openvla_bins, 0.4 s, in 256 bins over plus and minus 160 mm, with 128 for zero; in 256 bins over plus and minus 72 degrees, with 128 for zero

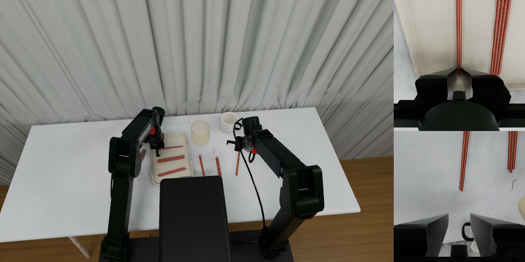R 205 69 1027, 1 17 99, -99 -14 4, 30. L -177 79 1143, 1 55 83, 13 82 -55, 5. Camera 1011, -1 -55 -83

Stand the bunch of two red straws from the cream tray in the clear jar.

122 132 173 105 130 131 89 130 116 111 129 129 129 0
